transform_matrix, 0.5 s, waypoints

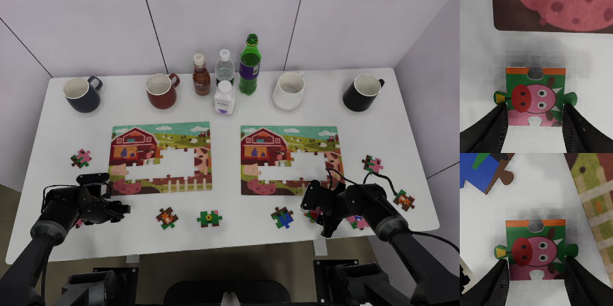R 168 -263 36, 6 12 -99, 91 -42 0, 43. L 176 310 33, 6 -3 -100, 6 -100 4, 43. Camera 11 -3 848, 39 -2 -92, -3 -100 1
right matrix: 0.413 0.909 0.056 0.168 0.901 -0.417 0.123 -0.263 0.135 0.000 -0.991 0.036; gripper: 0.043
left matrix: 0.997 0.059 0.056 0.176 0.061 -0.998 -0.034 0.310 0.054 0.037 -0.998 0.033; gripper: 0.043

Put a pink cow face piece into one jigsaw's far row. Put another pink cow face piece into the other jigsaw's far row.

right matrix: 0.158 0.987 -0.010 0.284 0.986 -0.158 0.046 -0.254 0.044 -0.017 -0.999 0.045; gripper: 0.032
left matrix: 0.503 0.864 0.001 0.289 0.863 -0.502 -0.060 0.210 -0.052 0.031 -0.998 0.041; gripper: 0.032
